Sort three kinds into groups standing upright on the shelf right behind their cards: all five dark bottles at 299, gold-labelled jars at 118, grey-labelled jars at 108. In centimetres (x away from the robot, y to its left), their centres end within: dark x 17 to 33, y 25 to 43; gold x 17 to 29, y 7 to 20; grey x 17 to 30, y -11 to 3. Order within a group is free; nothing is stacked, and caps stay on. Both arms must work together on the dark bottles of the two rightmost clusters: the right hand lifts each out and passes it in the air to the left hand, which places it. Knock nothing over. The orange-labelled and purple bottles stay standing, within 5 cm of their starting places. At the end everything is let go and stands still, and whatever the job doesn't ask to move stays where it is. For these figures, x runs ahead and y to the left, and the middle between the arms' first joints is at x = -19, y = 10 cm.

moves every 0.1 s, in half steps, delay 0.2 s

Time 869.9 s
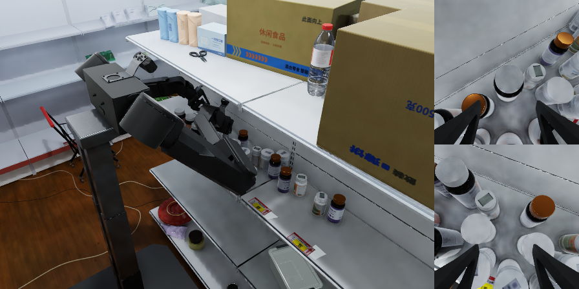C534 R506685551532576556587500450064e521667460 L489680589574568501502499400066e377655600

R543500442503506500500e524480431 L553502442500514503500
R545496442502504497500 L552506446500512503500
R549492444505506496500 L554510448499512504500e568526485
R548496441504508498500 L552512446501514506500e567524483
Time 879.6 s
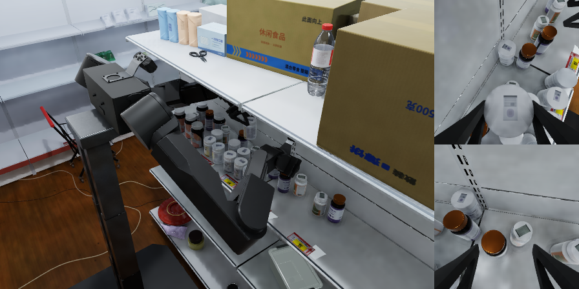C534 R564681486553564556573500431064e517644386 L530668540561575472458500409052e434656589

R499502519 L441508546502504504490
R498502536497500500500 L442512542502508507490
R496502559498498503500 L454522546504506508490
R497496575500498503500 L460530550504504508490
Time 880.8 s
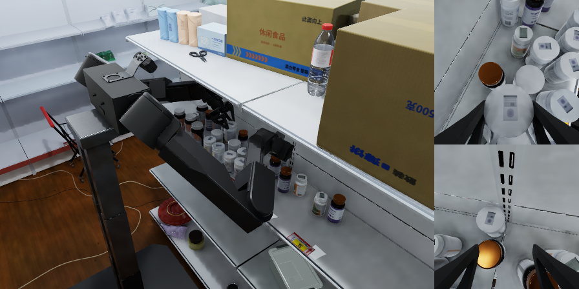C534 R561685511548571552574500432064e526656411 L512686558555577468448501414052e413656599

R507516528499496502500 L498542499500504503490
R508518526 L497544498
R508512523499500502500 L497540500499502504490
R503504520 L498530499
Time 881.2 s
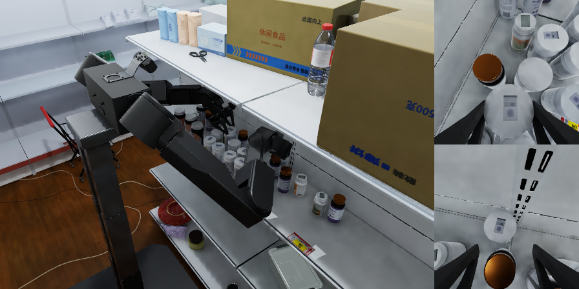C534 R562689517546573551575500433064e526659417 L512692559554577467446501416052e412657598

R505502516498496499500 L500526500
R506504512 L500526497
R506508512 L498526493499502504490
R505508514500496500500 L498528493
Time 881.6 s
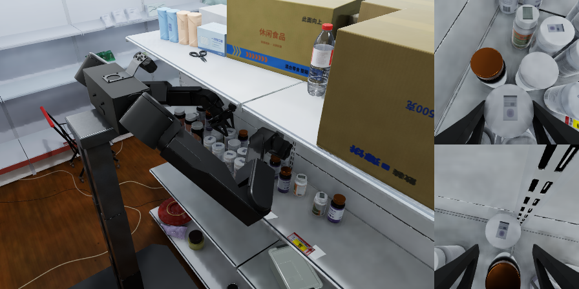C534 R562691519544574551575500434064e526659420 L512695559553577466446501416052e412657598

R503510517 L500526493
R504506511 L502524491
R501500508 L500520490
R500496510 L501518488
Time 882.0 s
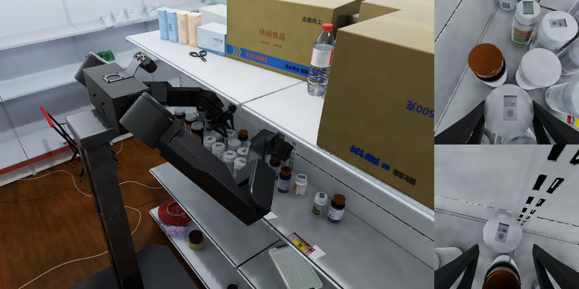C534 R563694520544574551576500435064e526660420 L512697560553578466445500416052e412657598

R501494508 L503516490
R501494508 L503516490
R500494507 L503516490
R500494507 L500512490
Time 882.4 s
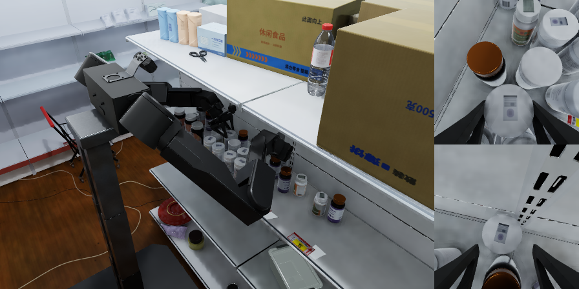C534 R563694520544574551576500435064e526660421 L512697559552578466445500416052e412658598

R501496506 L500506497
hold
hold
hold
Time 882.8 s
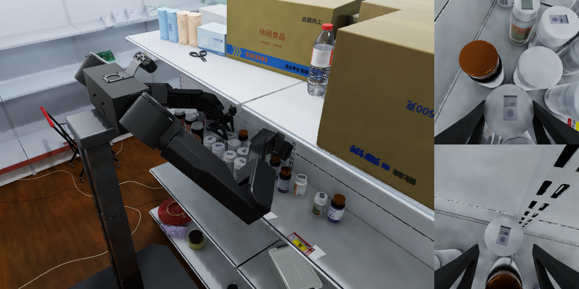C534 R563693521544574552577500436064e527660421 L512699558552578465445499417052e412659597

hold
R507508508 L500500500500502500514
R513516517 L500500500500502500514
R516522519 L500482503500500500513
R514524515498500503500 L500462500
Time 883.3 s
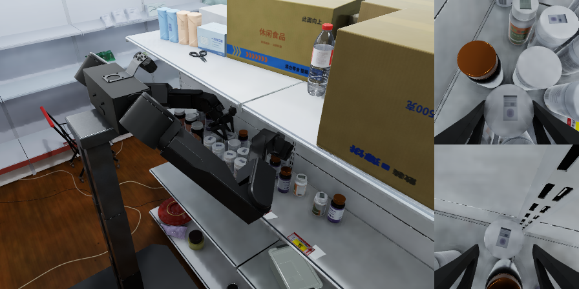C534 R564694522544573552577500436064e527660422 L512699558551578465444499417057e413659597

R510522507 L494448501500500497500
R508516503 L491438506499498492500
R504510501 L470440510495492486500
R500506500 L450448520495484484500
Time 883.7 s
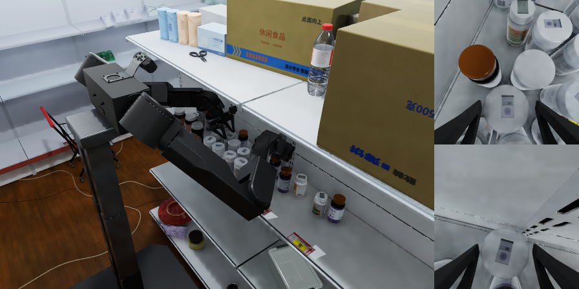C534 R566698525542574552577500436064e527661426 L511695557550579464444498417064e412658598

L431460513495482484512
L426472500493484485512
L426468495493482482510
L426468503494480481505
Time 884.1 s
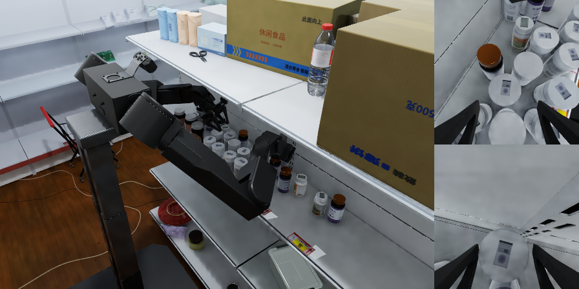C534 R566699525543574551577500436064e527661426 L504687560562572468456498410072e400658599

L423472500496482482500
L423474500497482483500
R498502499500500500460 L424474499499482482500e404502479
R500500500501500498460 L424478499500482483500e403500476
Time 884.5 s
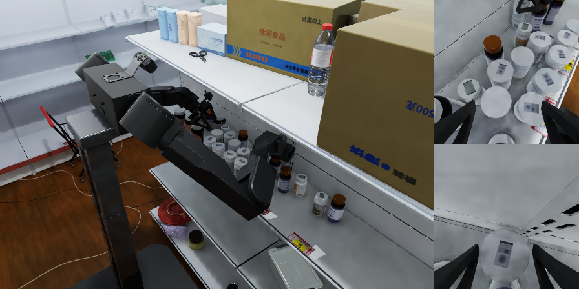C534 R566699525542574551577500436064e527661426 L491683561574562476471498404079e382661598

R500500500500500500460 L425486497497480483500
R500500500500500500460 L427488498499482484500
R500498500500500500460 L436494495499486487500
L448494496502490491500
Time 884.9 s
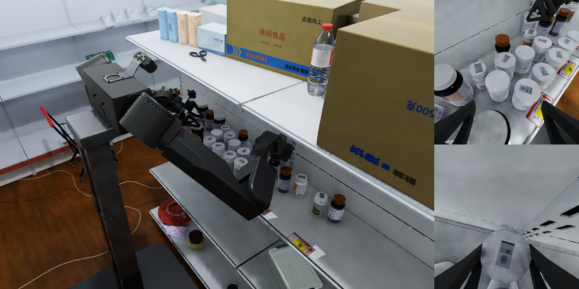C534 R566699525543574552577500436052e527661426 L478681562585552488487498401079e365661593

R500480500 L471492496501496496500
R501462498 L486490499
R498446506 L496488502
R498432516 L498488503
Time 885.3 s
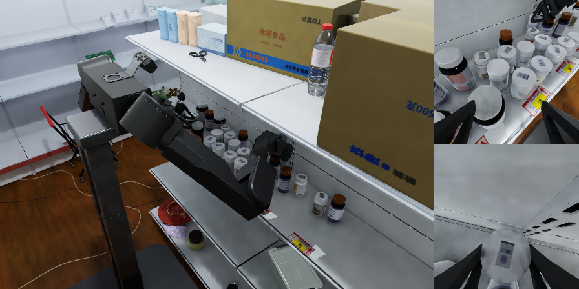C534 R566699525542575551577501436052e527661426 L471683561587548493493497400079e355660590

R490426527504500495490 L498488503
R482428531 L496488502
R484450528505498496490 L496490502
R479454525505496496490e503500517 L497494500
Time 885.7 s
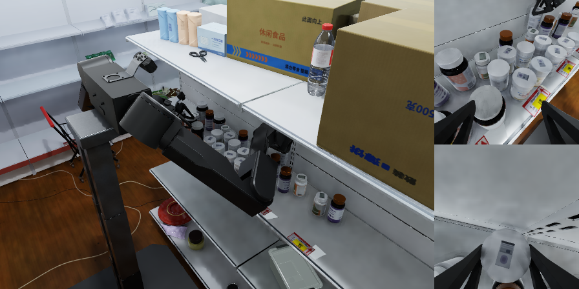C534 R564689527542576549576500434052e529658428 L470682561588548493493498400079e355659590

R484460511
R484452515
R491456513505500496490
R494460508504502495490
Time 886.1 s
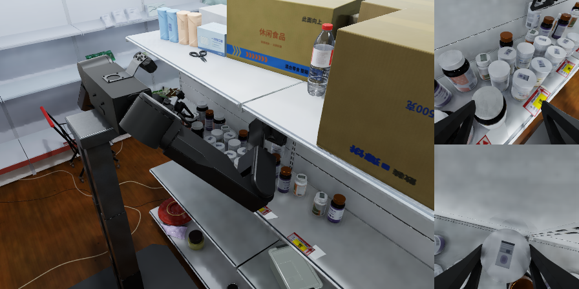C534 R560683530542576550576500435052e530658431 L470681561588548493493498400079e355659590

R490470503
R488470506
R488472506
R489474504
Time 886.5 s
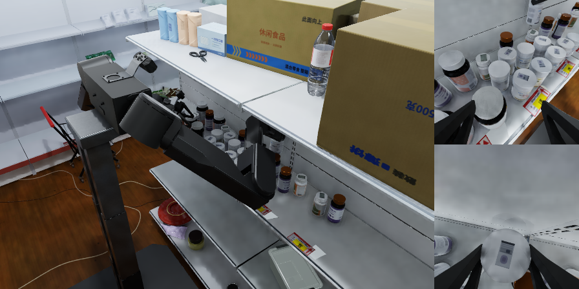C534 R559679530543576549575500434052e530657432 L470681562588547493493499400079e355658590

R490474503502500497490
R490474503
R494478505
R496482505 Le498508493
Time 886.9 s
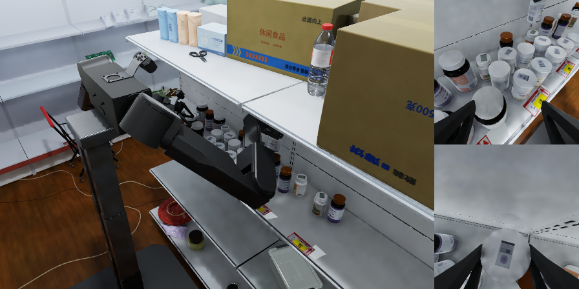C534 R557676530543575549575500434052e531656433 L470681562588547493493499400079e355658590

R499486504 Le498508493
R500488503
R500488503 L501506496
R500488503 L501504496
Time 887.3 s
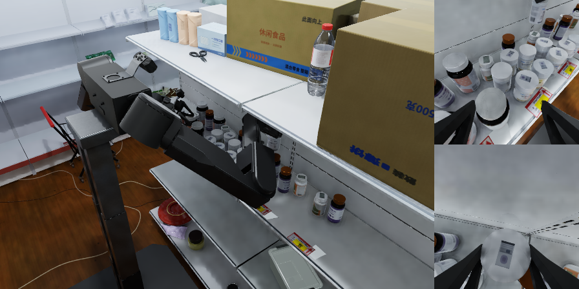C534 R556675530543575549575500434052e531656433 L470680563588547494494499400079e354658590

R500490503 L500504497
R500494503 L502504497
hold
hold
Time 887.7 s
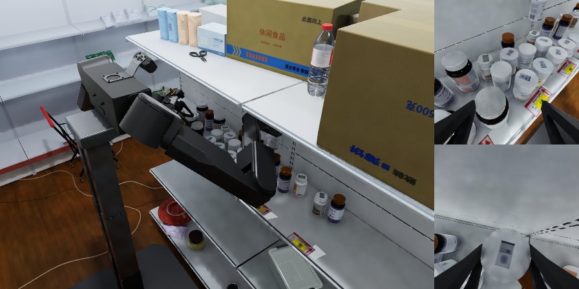C534 R556674531544574550575500434052e531656433 L470680562588547494494499400079e354659590

hold
hold
R484490498500504500490
R467482498
R445478497503500500490
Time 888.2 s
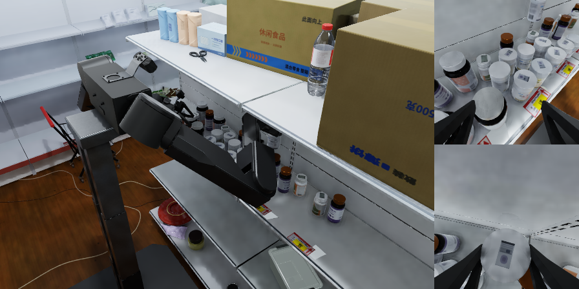C534 R556674530545575549574500433052e531656433 L470680562588547493493499400079e354659589

R439480485503504500490
R443498470499504502490e506486489
R446516462498502503490e505484479
R464530451496504502490
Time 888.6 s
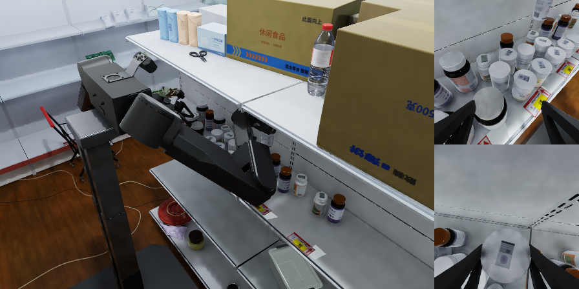C534 R547670528548574548570500429052e531656434 L470680562588547493493499400079e354659589

R479534445497506500490
R483558453497506500490
R484574461496504502490e483522463
R490580473498504503490e480524473
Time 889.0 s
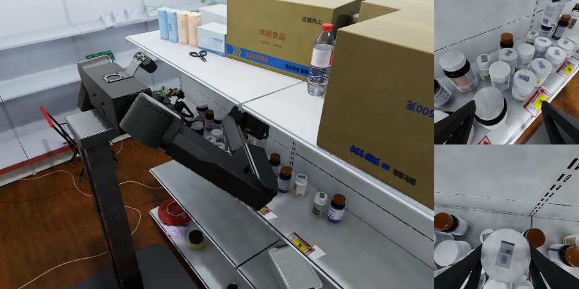C534 R541673521549574546568501427052e531655431 L470680562588547493493499400079e354659589

R495576479497504500490
R497558483495504504490
R501558486494504505490
R504550491
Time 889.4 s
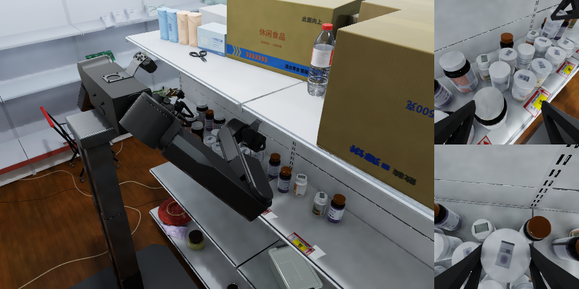C534 R539684518551572547567501426052e528660426 L470680562588547493493499400079e354659589

R503556490496504505490
R498544489496504505490
R503532492
R506528495
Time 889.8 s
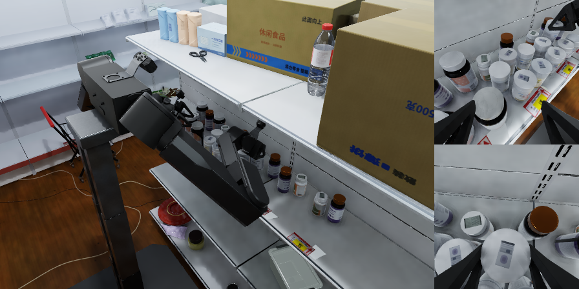C534 R539691517551573545566500425052e525663425 L470680562588547493493499400079e354659589

R505536494
R503536492495502506490
R502528494496502505490
R506524495
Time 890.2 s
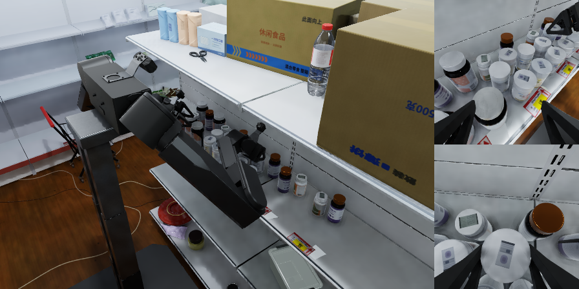C534 R540695518552573545566500425052e524665424 L470680562588547493493499400079e354659589

R504528495
R503530492
R502524491496502505490
R502518491
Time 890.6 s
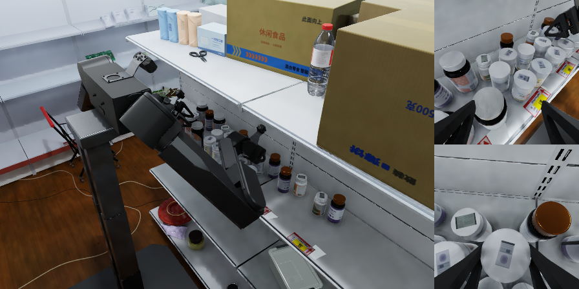C534 R540697518552573546567499425052e523666425 L470680562588547493493499400079e354659589

R503514492
R503514492
R503514492
R502514491
R500512493
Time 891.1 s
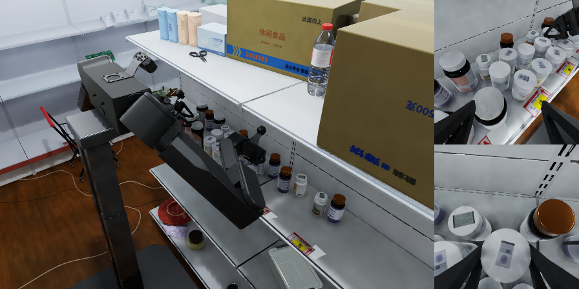C534 R540698518551573545567499425052e523666424 L470680562588547493493499400079e354659589

R500508497
R500504497
R500504497
R500504497
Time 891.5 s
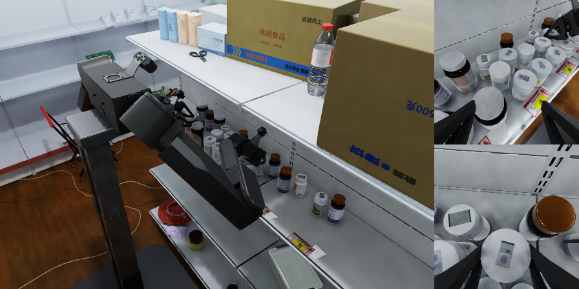C534 R540699518551574544566500425052e523666424 L470680562588547494493499400079e354659589

R500504497
R500504497
R500504497
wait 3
R500502500500500500515
R500502500500500500515
R498504499500500500514
R500494503
R500494503
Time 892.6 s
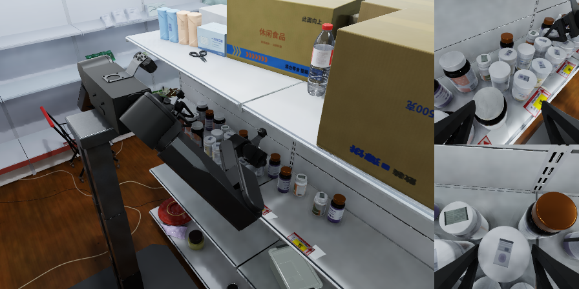C534 R540700517551574544566500425063e522667424 L470680562588547494493499400079e354659589

R500494503
R500494503
R500476503
R500460503
R498446503
R499438502505500494500
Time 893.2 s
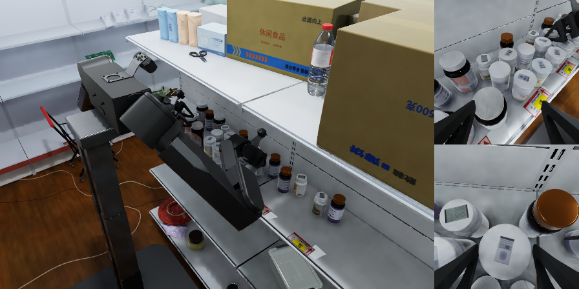C534 R539700517549576543566500425065e523666424 L470680562588547494493499400079e354659589

R484444488508500489500
R471450479511498486500
R456458472511496488509
R450464466511496488509
